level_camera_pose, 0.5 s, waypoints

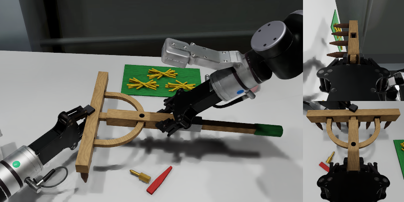R 46 485 436, -70 71 4, 6 1 100, 24. L -103 491 443, 62 2 79, 3 -100 0, 24. Camera 577, 3 71 71, 100 -5 0
R511621359430571504506501600024 L474623361562502579503400500024

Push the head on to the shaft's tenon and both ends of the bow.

R511621359430571503505500600000 L474623360562502578503400500000
